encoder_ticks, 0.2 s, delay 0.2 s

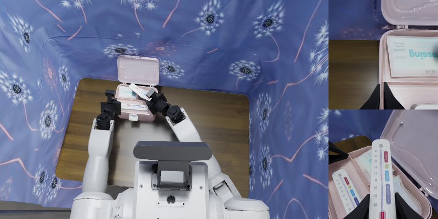R joints -6 -9 32 100 1 -33 22, 556 127 196, 58 70 -42, 78 -62 4, 31. L joints -11 16 1 -107 15 43 2, 561 299 134, 80 -6 -60, -7 -100 0, 4. Camera 21 13 1411, 36 2 -93, 4 -100 0
1983,1951,2408,3189,2064,1675,2298,31,1928,2233,2062,827,2220,2538,2068,4

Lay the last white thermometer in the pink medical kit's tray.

1936,1975,2392,3123,2187,1709,2541,21,1927,2233,2060,827,2220,2537,2069,0
